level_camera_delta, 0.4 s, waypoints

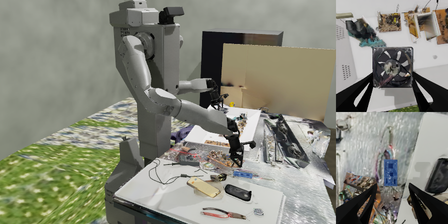R 392 805 1413, 32 94 -11, -30 -1 -95, 74. L 409 780 2198, 36 91 -22, -51 0 -86, 78. Base. Head 0 68. Camera 888, 0 34 94, 100 0 0

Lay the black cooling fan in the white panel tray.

R501499500500500500501 L551526591502481499460 B500500500
